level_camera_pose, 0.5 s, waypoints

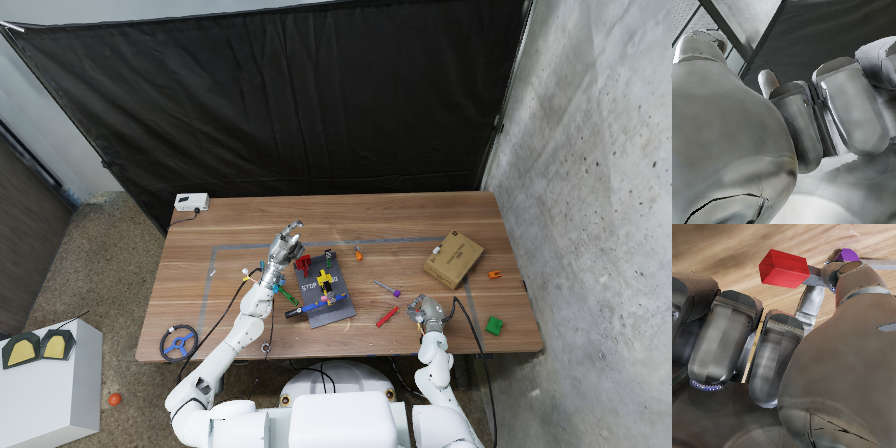R 250 1316 529, -39 86 32, -71 -7 -70, 6, tips -36 -156 227, -36 -169 228, -13 -144 130, 6 -146 130, 25 -150 123. L -129 1002 653, 74 -67 7, 14 25 96, 35, tips -37 141 236, -38 184 236, -12 143 138, 9 144 134, 28 149 125. Camera 1391, -1 83 56, 100 2 0
R563829382461586532429493430006t500500500i500500500m500500500r500500500l500500500 L468751413574433507514525596035t500500500i500500500m500500500r500500500l500500500

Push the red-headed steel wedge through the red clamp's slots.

R548812390443575535435485426000 L483763414574433512511529595034
